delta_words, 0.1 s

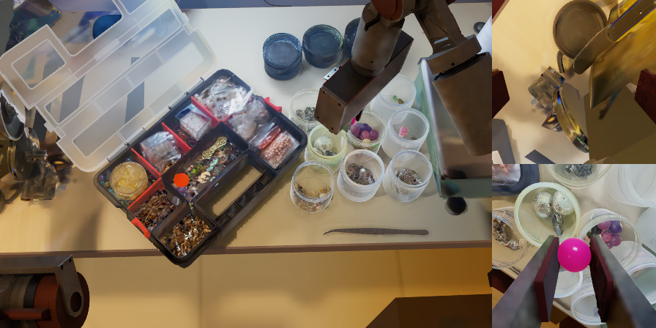R 165 858 480, -1 100 0, 69 0 73, 20. L -421 870 399, 0 100 -1, -75 1 66, 84. Camera 986, 0 91 42, 100 0 0

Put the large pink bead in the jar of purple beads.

R right 36 down 12 away 12 tipaway 0 close 10 L right 0 tipaway 0
